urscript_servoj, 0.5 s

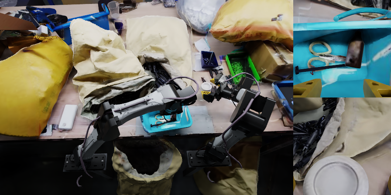R joints -32 98 50 -16 -67 -63, 358 -348 115, 62 70 -34, 75 -66 1, 93. L joints -69 130 127 -77 -16 -73, 213 -119 147, 32 -6 -95, 8 -99 9, 41. Camera -163 -10 926, 50 0 -87, -3 -100 -2
servoj([-0.5515, 1.7128, 0.8642, -0.2767, -1.1746, -1.1018]) # right
rq_move(3) # right
servoj([-1.2062, 2.2630, 2.2213, -1.3526, -0.2716, -1.2763]) # left
rq_move(143) # left

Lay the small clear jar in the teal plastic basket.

servoj([-0.5332, 1.7169, 0.8577, -0.2619, -1.1605, -1.0724]) # right
rq_move(1) # right
servoj([-1.2198, 2.2990, 2.3124, -1.4101, -0.3050, -1.2989]) # left
rq_move(144) # left
